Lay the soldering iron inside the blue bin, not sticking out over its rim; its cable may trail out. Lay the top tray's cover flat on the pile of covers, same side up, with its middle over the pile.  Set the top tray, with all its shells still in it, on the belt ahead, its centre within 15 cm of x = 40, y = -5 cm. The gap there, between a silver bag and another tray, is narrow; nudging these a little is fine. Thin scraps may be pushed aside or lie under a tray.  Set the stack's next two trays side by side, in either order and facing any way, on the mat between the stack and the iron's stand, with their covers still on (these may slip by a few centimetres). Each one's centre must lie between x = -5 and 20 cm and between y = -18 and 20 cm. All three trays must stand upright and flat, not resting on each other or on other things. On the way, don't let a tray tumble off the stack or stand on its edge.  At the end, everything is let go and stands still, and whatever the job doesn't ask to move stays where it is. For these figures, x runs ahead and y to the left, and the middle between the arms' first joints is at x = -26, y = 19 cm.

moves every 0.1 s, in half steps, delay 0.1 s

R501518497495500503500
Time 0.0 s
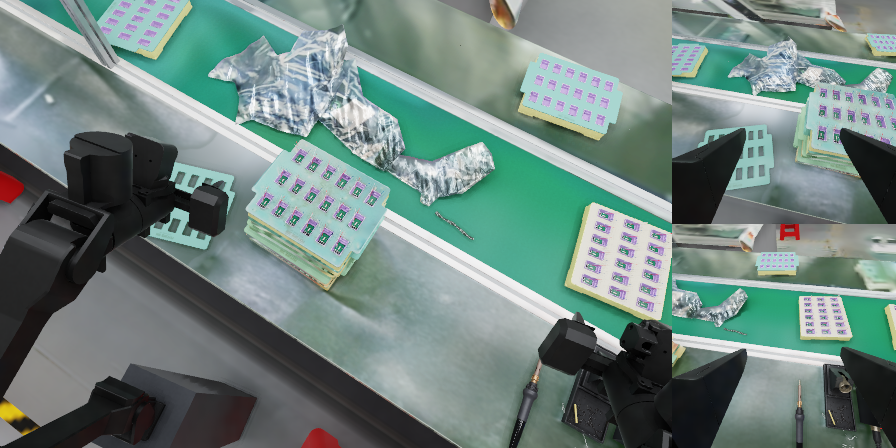C567 R591646270531563571592499461086 L448646327529563572593499463087

R504568488481502507500
R505630471466504514500
R501676445452506521500
R491694421445506525500
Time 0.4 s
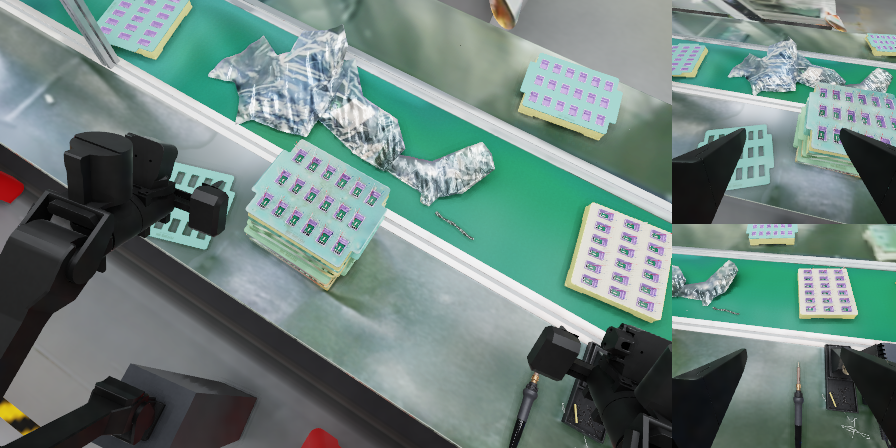C567 R592664266528576559591499459086 L448646327529563572593499463087

R479688402444504528500
R470662399449504527500
R467622410459504521500
R476572439475502513500
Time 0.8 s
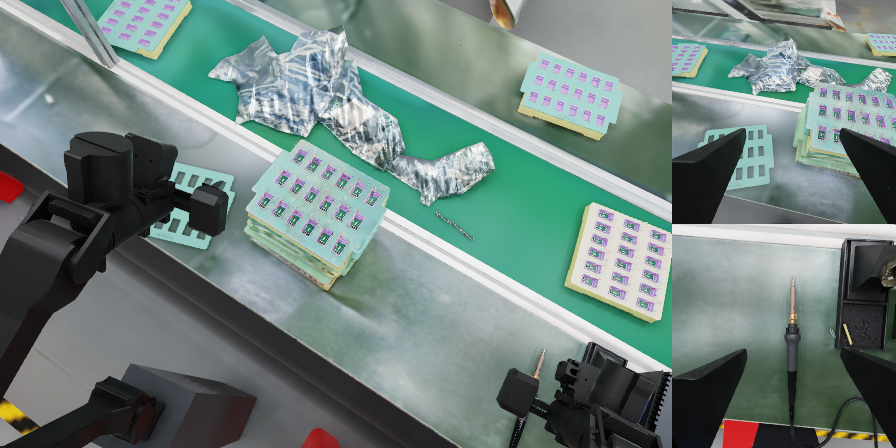C567 R588698247513596526590500456086 L448646327529563572593499463087

R489528474490500506500
R500504496
hold
hold
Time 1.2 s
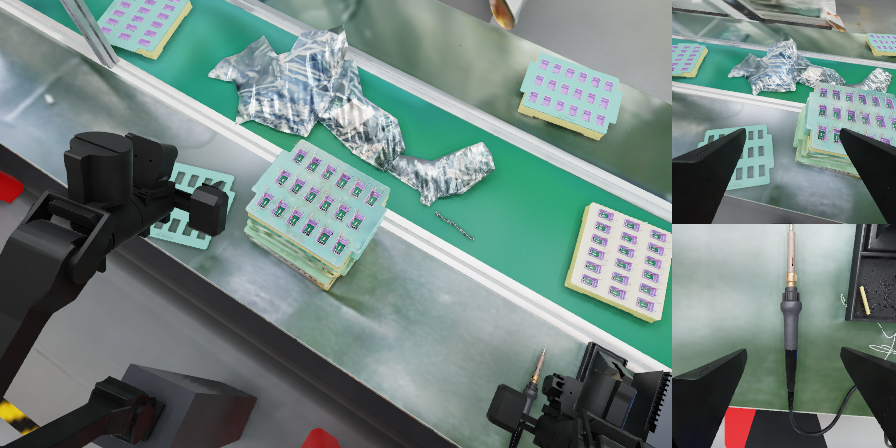C567 R585705241509598519589500455086 L448646327529563572593499463087

hold
R500510504502500499460
R503522505502502499460
R503530505500502500473
R501526506500500500495
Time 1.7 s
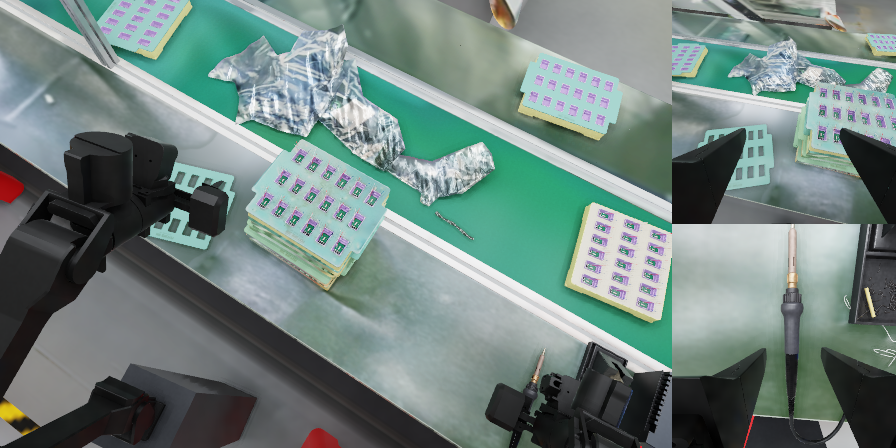C567 R586707242510598519589500455042 L448646327529563572593499463087

R501526506500500500510
R503528505
R503530505
R503526505
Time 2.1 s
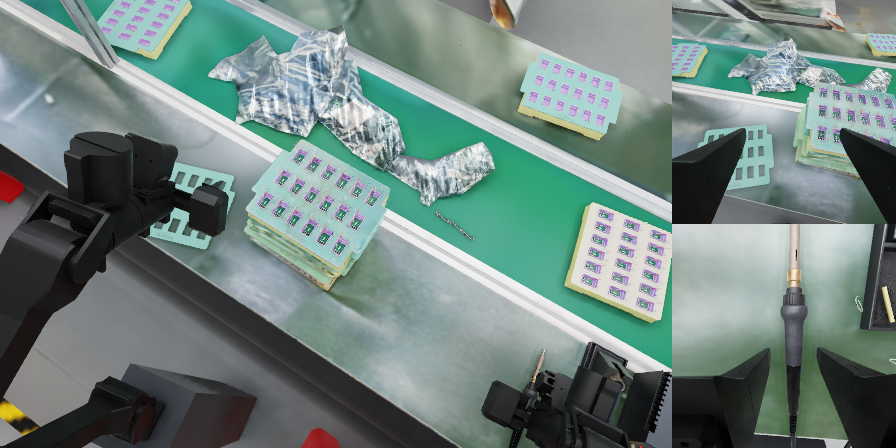C567 R586713243510598519589500455042 L448646327529563572593499463087

R501514502
R499504498
R499500498500502500465
R500500500500502500465
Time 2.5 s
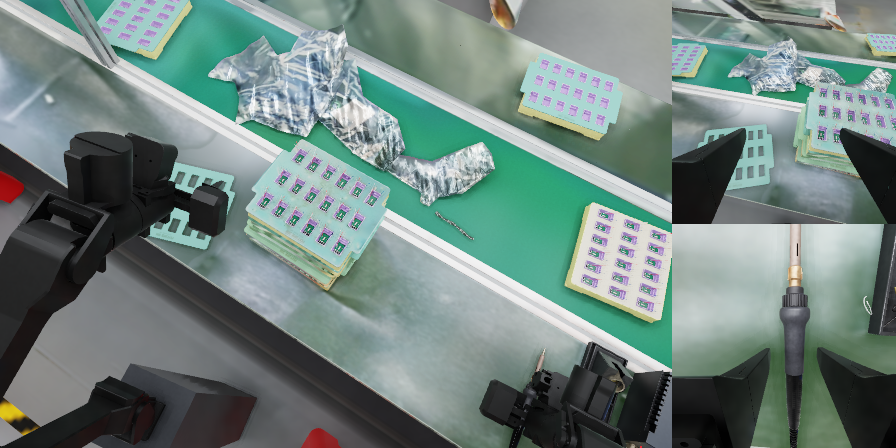C567 R586715243510598519589500455042 L448646327529563572593499463087

R500500500500500500479
R500500500500500500494
R500500500500500500494
R500500500500500500494
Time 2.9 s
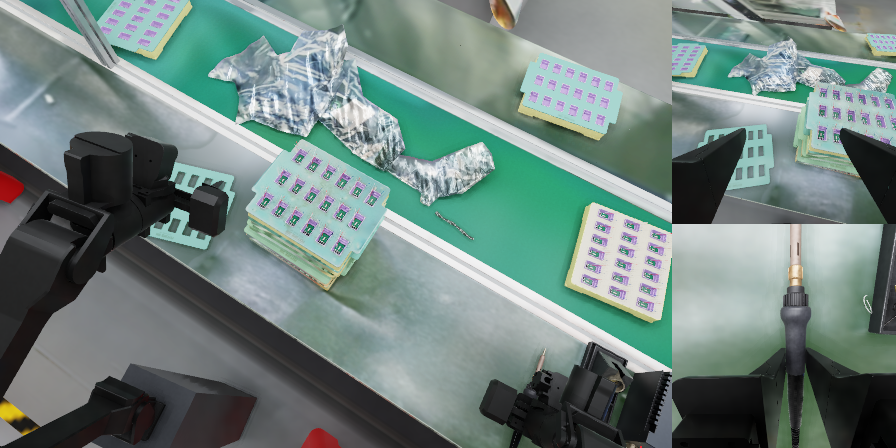C567 R586715243510598519589500454014 L448646327529563572593499463087

R500470500
R500440500
R525416484499504498490
R547412466497506499490
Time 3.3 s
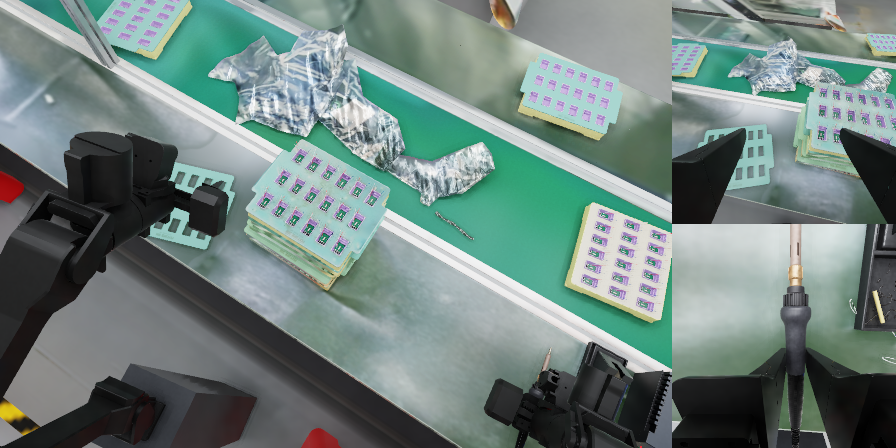C567 R587708243510598519589500454014 L448646327529563572593499463087

R572418453496496500490
R579430448496486500490
R584434445498480501490
R582436446498478501490
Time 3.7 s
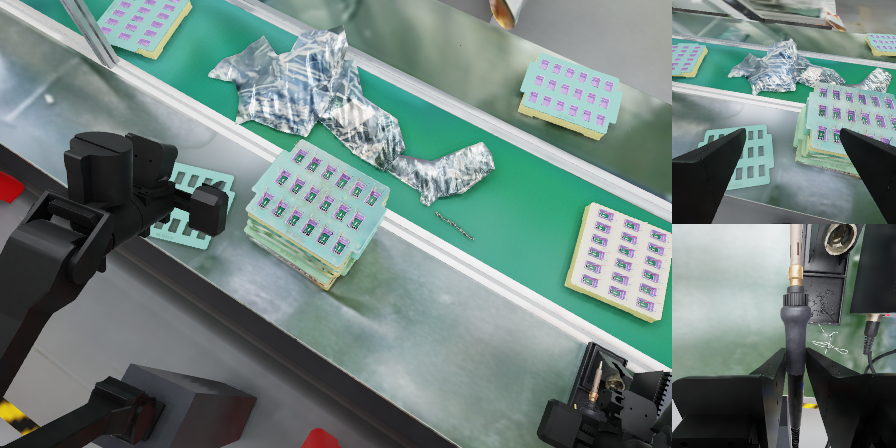C567 R601692234509598517591499457014 L448646327529563572593499463087

R582434446502476499490
R580434447503472498490
R582434446502490499490
R582434446500506500490
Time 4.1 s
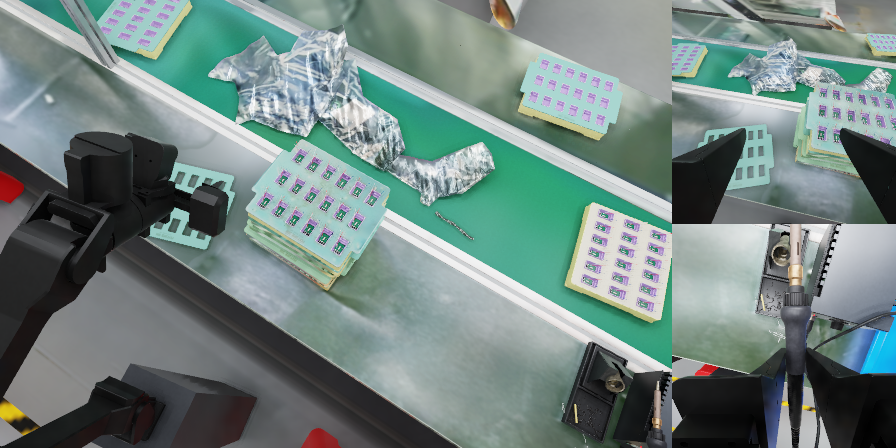C567 R618679223507598520596499472014 L448646327529563572593499463087

R549460469500510500490
R515486490
hold
hold
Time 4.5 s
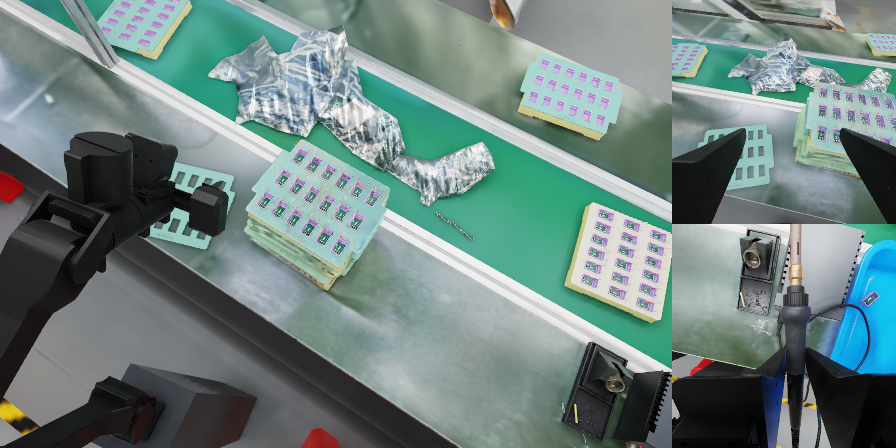C567 R627672218507598519595499469014 L448646327529563572593499463087

hold
R511504498
R538510493501506502490
R575520481502514499490
R607534468502520499490
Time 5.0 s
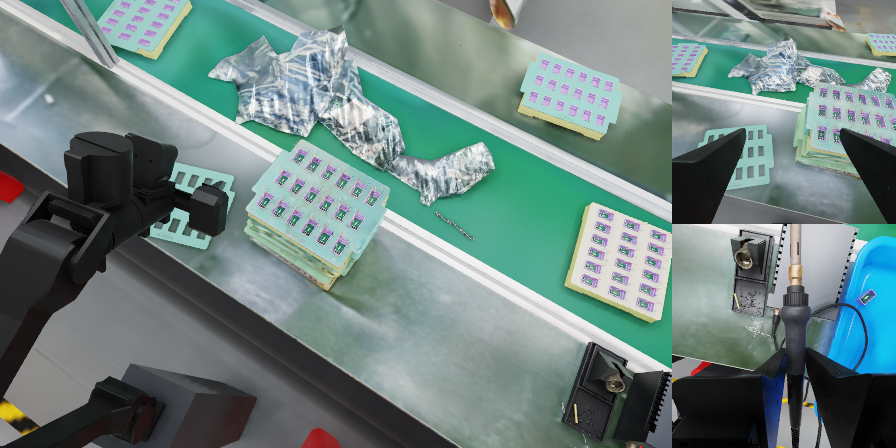C567 R632674217507598519594500466014 L448646327529563572593499463087

R628548453500524500490
R639564436500526500490
R639578420499528498490
R630588407499526498490
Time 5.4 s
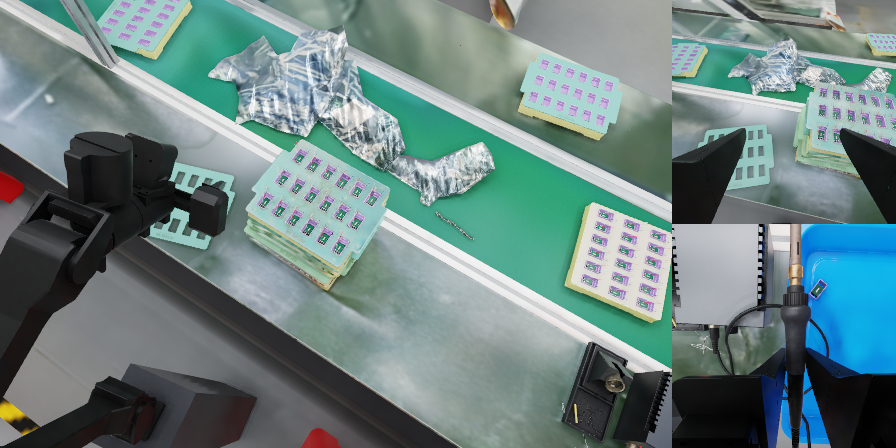C567 R657685206510598518587500450014 L448646327529563572593499463087

R612590404499526498490
R587584410502522499490
R560568427502516499490
R533542455500510500490
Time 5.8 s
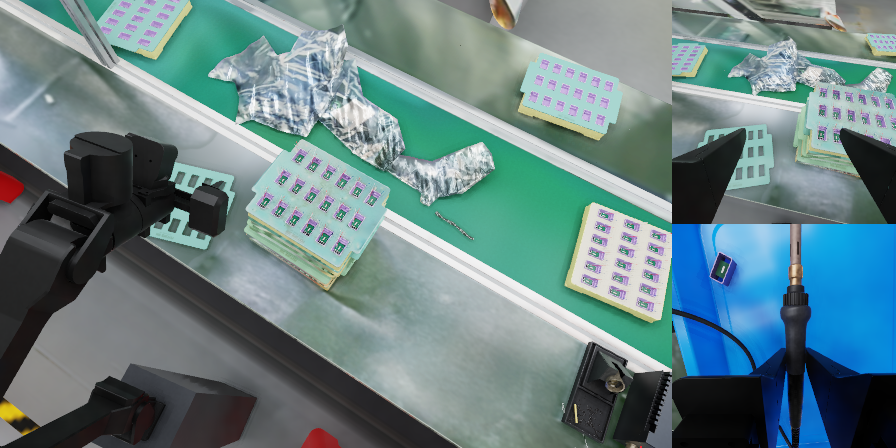C567 R677703188514598516577500436014 L448646327529563572593499463087

R514516484
R506502499
R503498501
hold
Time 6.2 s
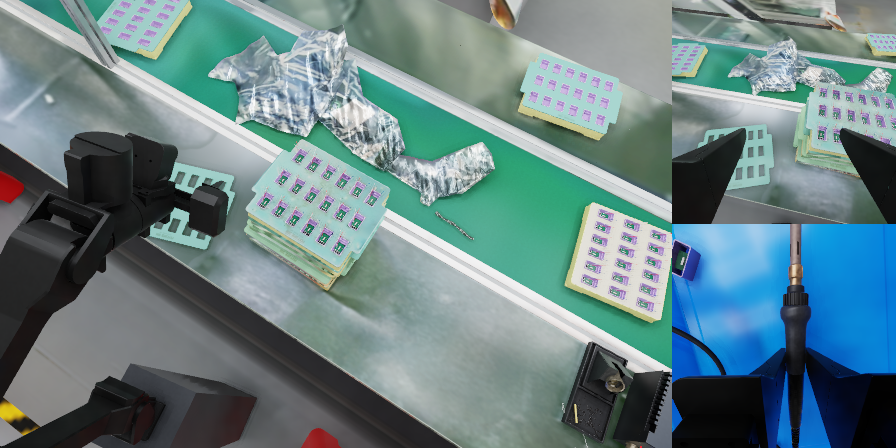C567 R680707185514598516575500434014 L448646327529563572593499463087

hold
hold
R500512500
R502524499
R499520498
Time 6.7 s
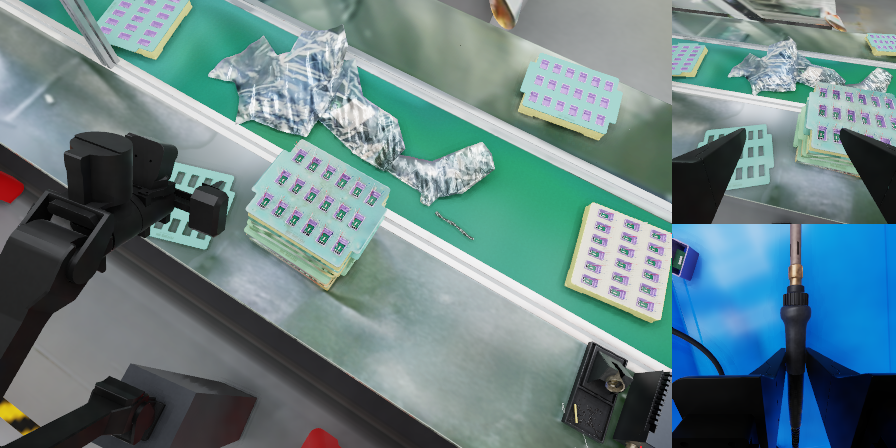C567 R681707185514598515575499434014 L448646327529563572593499463087

R500518500
R498526501
R498520501
R498514501
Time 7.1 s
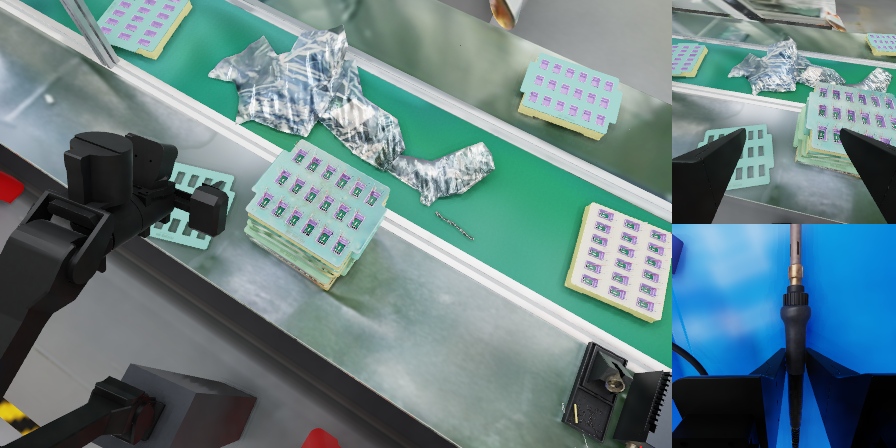C567 R680712184514598515575499434014 L448646327529563572593499463087

R500512500
R500508500500498500523
R500502500500500500523
R498500501500500500519
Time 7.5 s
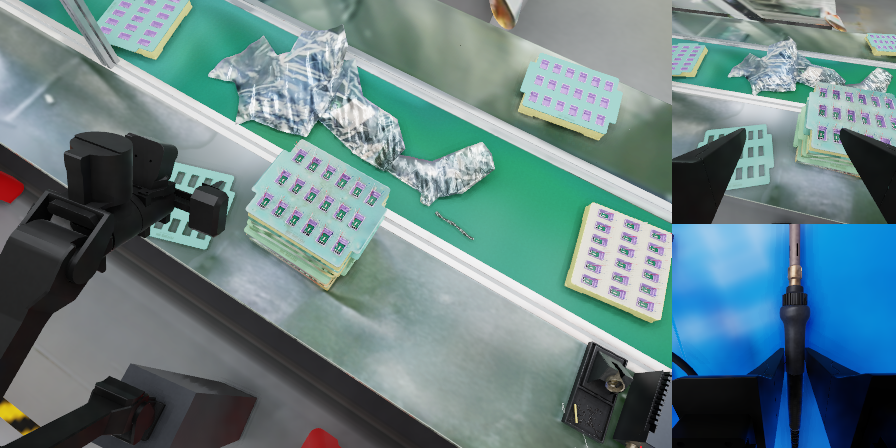C567 R681714184514598515575499434027 L448646327529563572593499463087

hold
hold
hold
hold
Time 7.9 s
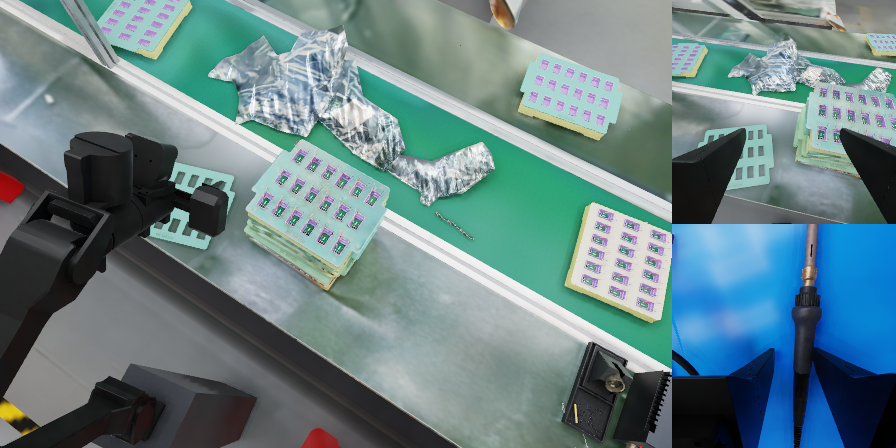C567 R681714184514598515575499434034 L448646327529563572593499463087

hold
R491466501
R483430503
R467408518499490487486
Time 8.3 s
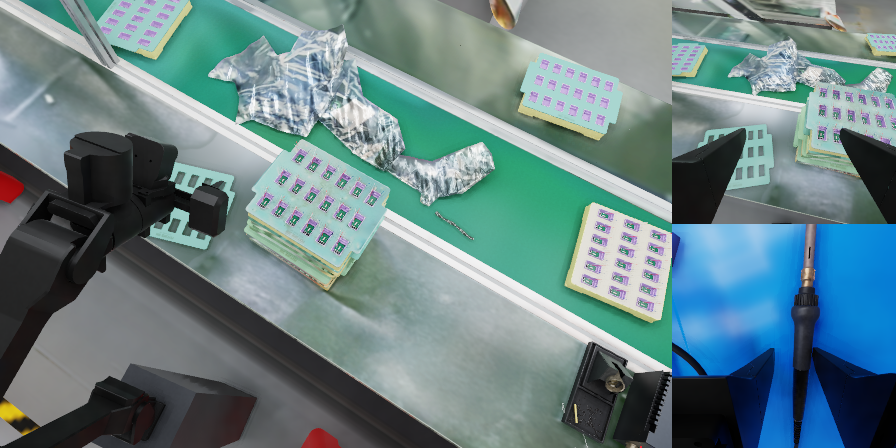C567 R679710184514598515575500434034 L448646327529563572593499463087

R452406537500482477486
R435418543500480467494
R419430541499482465508
R419436548498480463500
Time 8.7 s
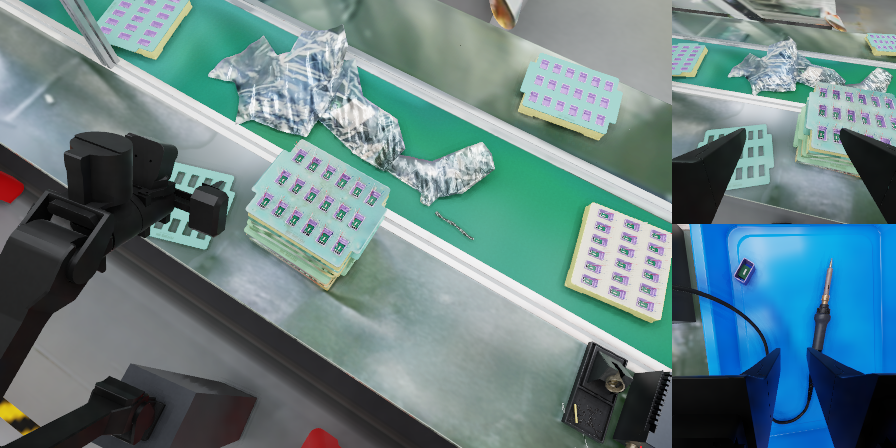C567 R669692191528594518581487442021 L448646327529563572593499463087

R424434559498480466500
R458458538499488479500
R487486513500496493500
hold
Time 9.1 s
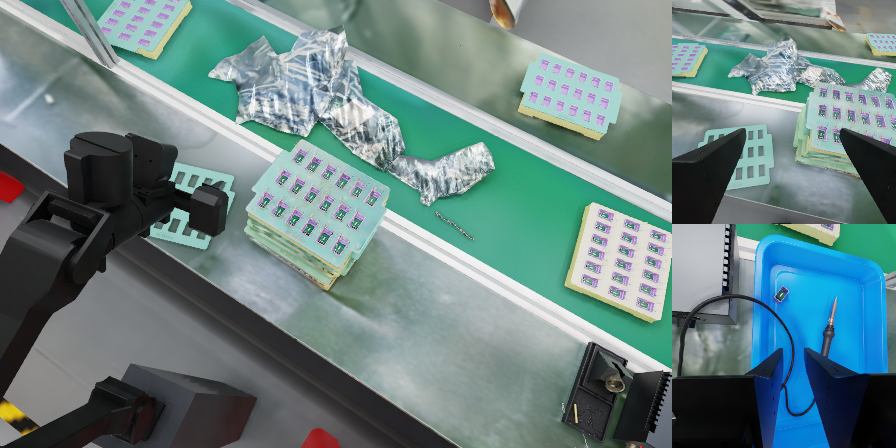C567 R657682200543588521583471452019 L448646327529563572593499463087

hold
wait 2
R500500504499498498500
R507502522500492496500
R509502549499482491500
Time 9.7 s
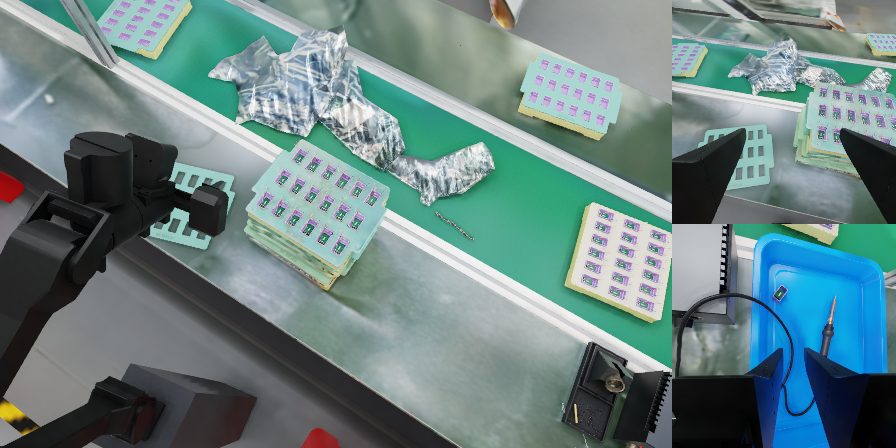C567 R657682200544587521583470452019 L448646327529563572593499463087

R513502574500474486500
R512502599500466481500
R508500622502460477500
R499498645503454475500
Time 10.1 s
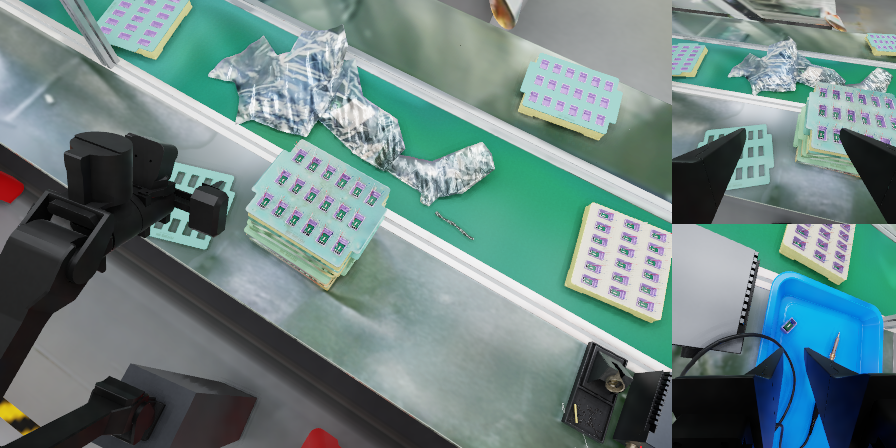C567 R660683217548582530587461469019 L448646327529563572593499463087

R484498663505448471500
R465496678506444468500
R442492690509440466500
R416490694512436466500
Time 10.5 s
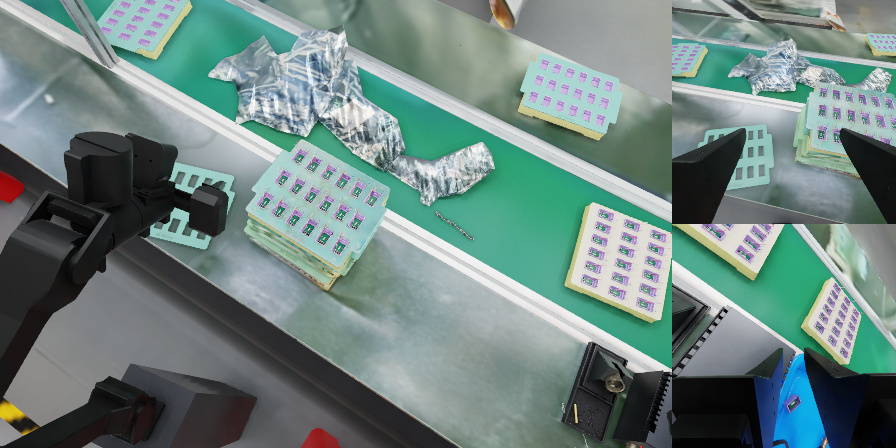C567 R655682250548571551583444499019 L448646327529563572593499463087

R391486691515434464500
R363482685517434463500
R337478673522434463500
R316476655524434466500
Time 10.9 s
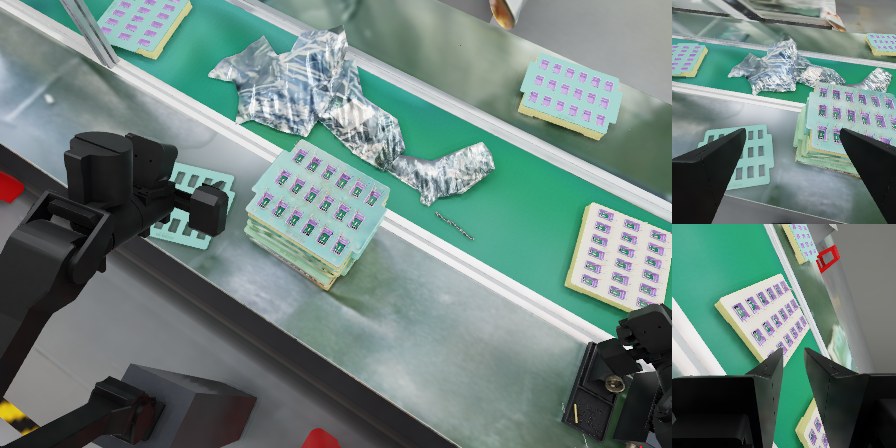C567 R635680284537555575564427523019 L448646327529563572593499463087

R299476631528436469500
R287472605529438470500
R283472579530440472500
R285470552530444476500
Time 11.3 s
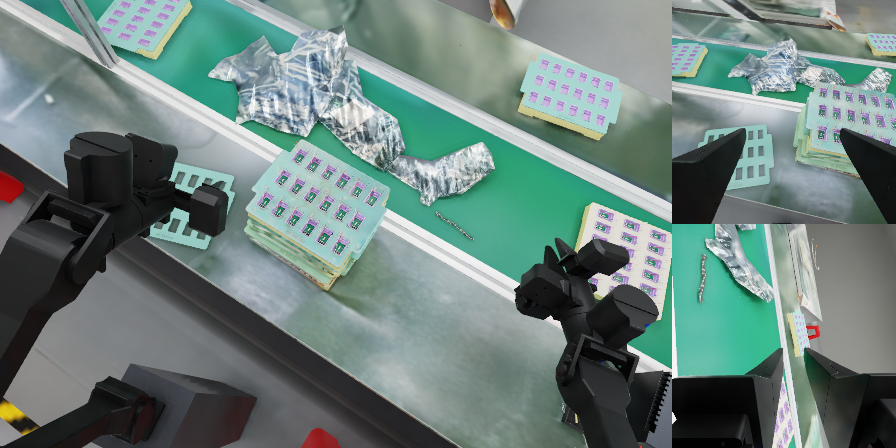C567 R590675313503531595530409529019 L448646327529563572593499463087

R289470528531446478500
R304472507531452481500
R324476490528458485500
R345478479526462489500
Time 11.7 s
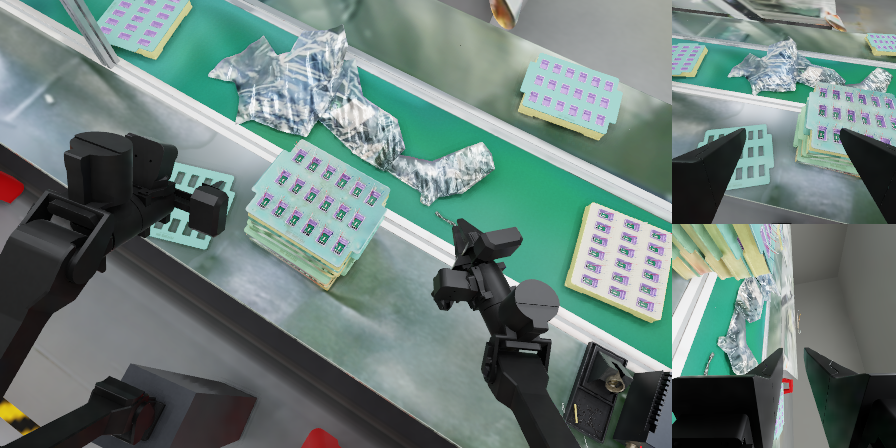C567 R549669318471513595507401515019 L448646327529563572593499463087

R373482474522468493500
R397484475517474494500
R427488477514482496500
R458492486508490497500
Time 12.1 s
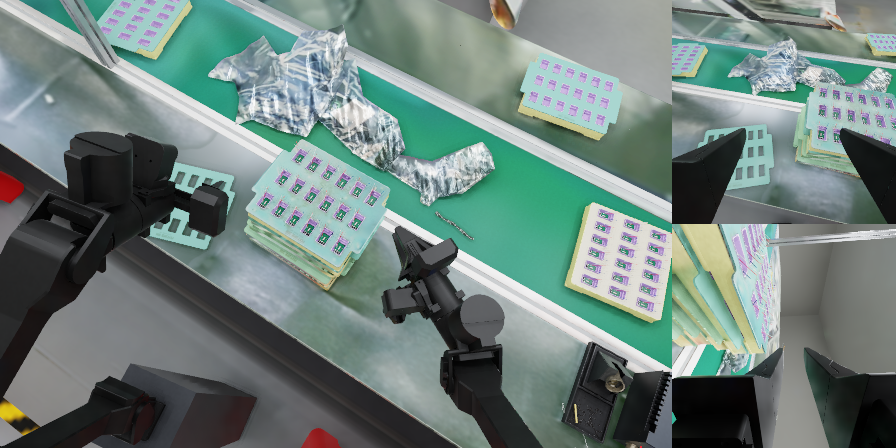C567 R524665313452501588501400502019 L448646327529563572593499463087

R482498495
hold
hold
hold
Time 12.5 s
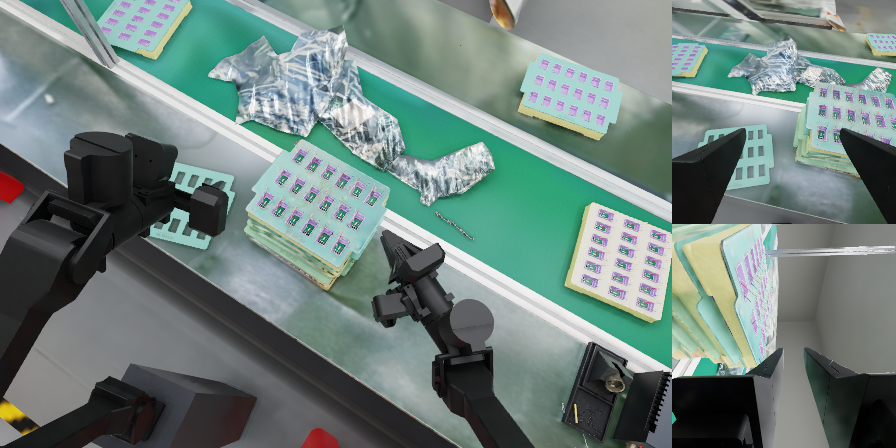C567 R521665312450500586500400500019 L448646327529563572593499463087

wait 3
R501510502 L509502499500508507500
R500524504 L515504498501516516500
R498526504 L515504498501516516500
R498524504 L516502499501516516500
R499528506 L520504497500520519500
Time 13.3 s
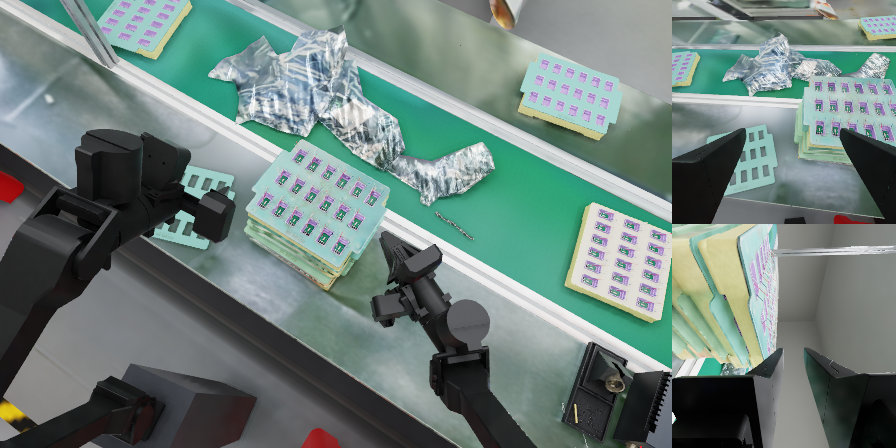C567 R520669313450500586500400499019 L451647326531565569589507454087

R498526504 L515502498501518516500
R498524504 L515504498501518516500
R496528505 L521504499501518516500
R497526507 L518502498501516516500
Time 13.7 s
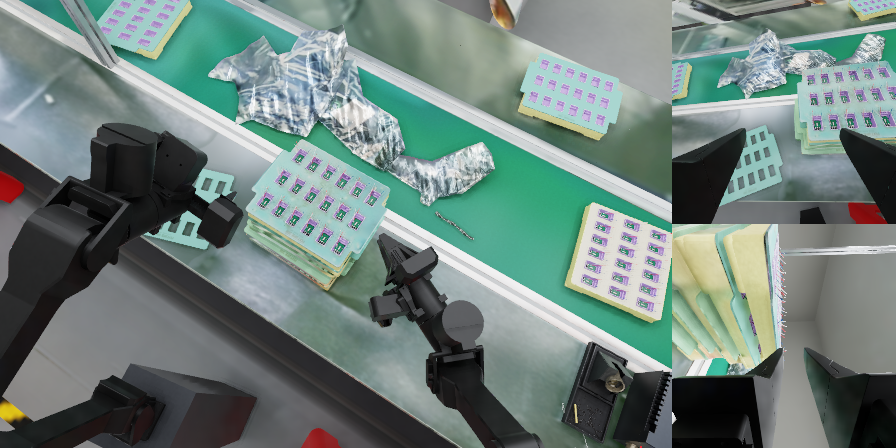C567 R520674314450500586500400499019 L454648326532569566581517443087

R494518513 L518502498501518516500
R488512519 L518504498500520519500
R492508517 L515504498501516516500
R490504518 L513504499502516515500
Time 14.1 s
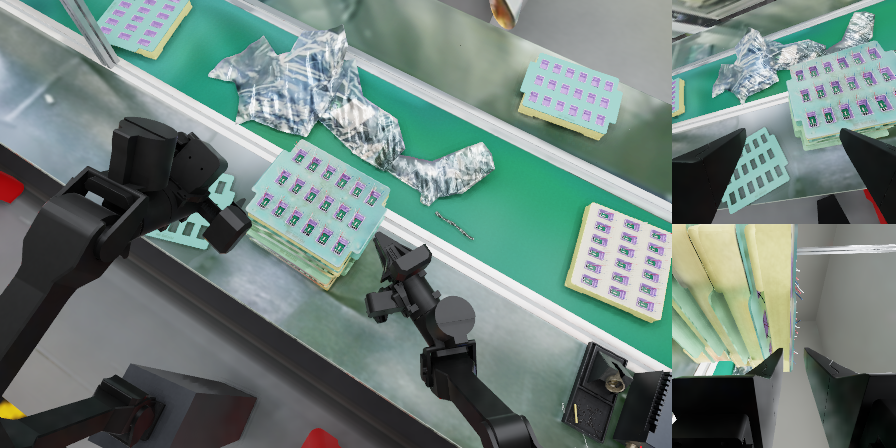C567 R519678316450500586500400500019 L458648326532572561569526433087

R486500523 L518502498501520516500
R487498520 L516502499500518514500
R492500510 L520504497501522516500
L522506498501524521500
